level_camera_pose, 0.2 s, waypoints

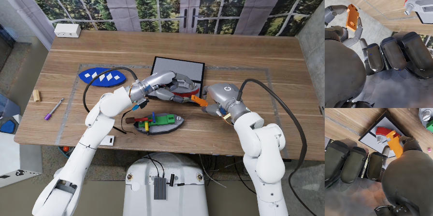R 151 648 324, -14 98 15, -22 12 -97, 23, tips -65 -147 226, -65 -182 227, -31 -144 132, -12 -150 119, 3 -158 114. L 85 606 340, 80 52 -29, 36 -3 93, 38, tips -70 141 222, -69 189 223, -29 146 128, -12 151 120, 5 160 111. Camera 855, -1 91 42, 100 2 0
R538662331486598515478512403023t500500500i500500500m500500500r500500500l500500500 L521652335580552471536497593038t500500500i500500500m500500500r500500500l500500500

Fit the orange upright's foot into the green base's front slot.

R538662331486598515478512403000 L524654334580551470536498593034t501501500
